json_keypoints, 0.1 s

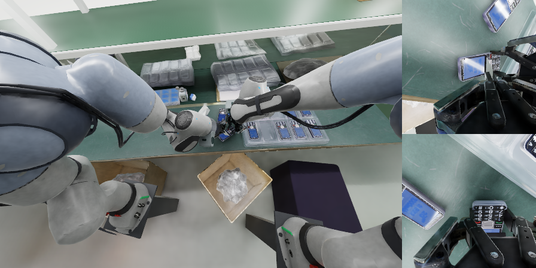R 471 -66 17, -15 14 -98, -69 -72 0, 50. L 414 -9 81, 40 -40 -83, 60 -57 56, 3. Camera 57 -7 714, 45 16 -88, 19 -98 -8
{"right": {"points": [488.8, -83.0, 134.4, 495.2, -40.5, 17.0, 446.7, -90.8, 17.0]}, "left": {"points": [366.1, 38.1, 180.4, 420.9, -15.8, 87.6, 407.4, -3.0, 74.9]}}

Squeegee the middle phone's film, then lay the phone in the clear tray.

{"right": {"points": [487.9, -83.7, 134.2, 479.9, -55.8, 16.9, 459.8, -76.6, 16.9]}, "left": {"points": [369.5, 34.0, 160.1, 424.6, -20.5, 67.9, 412.7, -9.2, 56.4]}}
